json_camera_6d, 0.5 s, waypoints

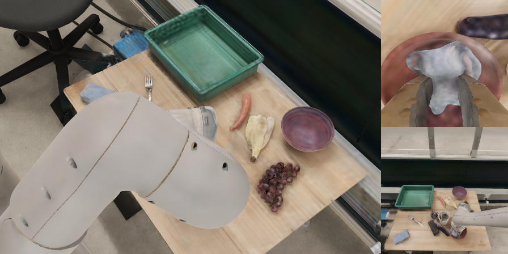R -8 154 1111, 0 56 83, 15 -82 55, 48. Camera 1046, 1 -57 -82
{"arm": {"position": [-0.008, 0.154, 1.111], "rotation": [-0.989, -0.124, 0.078, 0.146, -0.821, 0.552], "gripper": 0.048}}

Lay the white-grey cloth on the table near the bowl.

{"arm": {"position": [0.003, 0.154, 1.105], "rotation": [-0.989, -0.129, 0.078, 0.150, -0.817, 0.556], "gripper": 0.046}}
